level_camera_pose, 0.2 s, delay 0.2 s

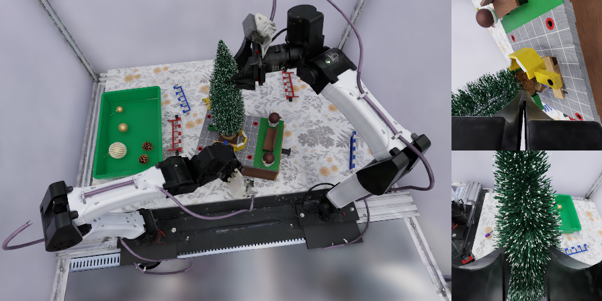R -8 463 442, -99 12 -9, -10 -14 98, 33. L 2 688 356, 57 61 55, -47 79 -39, 0. Camera 881, -2 89 46, 100 2 0
R498616360401512491490486598033 L501672339557561555453579461000

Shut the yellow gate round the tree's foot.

R498616360401512491490486598000 L514676340560546566470589465000
